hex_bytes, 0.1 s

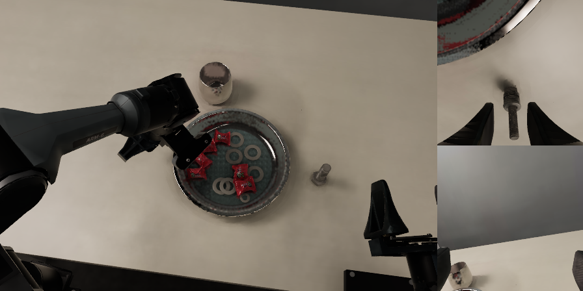R 261 492 160, -7 -4 100, 95 31 8, 100. L -135 675 336, -33 92 22, -65 -5 -76, 27. Camera 741, 0 91 42, 100 0 0

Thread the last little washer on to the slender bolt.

8008008008008008000008B17D17CC80E856878BC5
